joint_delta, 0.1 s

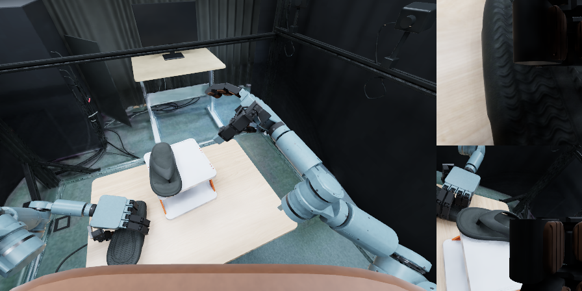R joints 135 -96 31 88 -42 -41 -76, 462 -4 477, -14 74 -66, -99 -14 5, 137, tips -79 -45 123, -121 -198 98, -96 -211 93, -14 -82 61, 5 -92 53. L joints -127 -77 131 12 58 -96 -14, 365 355 48, 9 21 -97, 38 -91 -16, 97, tips -70 60 115, -98 174 111, -72 181 110, -12 82 60, 8 92 52. Torso joints 61. Base. Camera 59 -2 776, 73 0 -68, 0 -100 -1

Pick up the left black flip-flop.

R506499501501505497497501t501501500i501501501m501501501r500500500l500500500 L408463430661596471558448t499500500i500500500m500500500r500500500l500500500 T492
